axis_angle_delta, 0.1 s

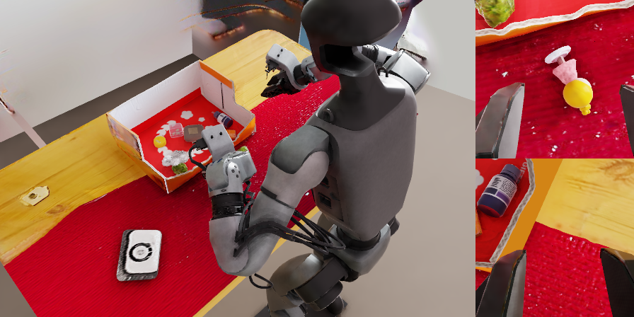R 298 -83 114, 68 29 -67, 39 -92 -1, 36. L 206 158 80, 62 -17 -77, -26 -97 0, 48. Camera -285 519 860, 48 -41 -77, -66 -75 0

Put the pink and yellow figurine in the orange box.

right position: -0.7 0.8 -0.3; rotation: -0.54 0.46 0.70 0.7; gripper: 5.7
left position: 0.0 -0.2 -0.6; rotation: 0.20 0.34 0.92 2.4; gripper: 4.7
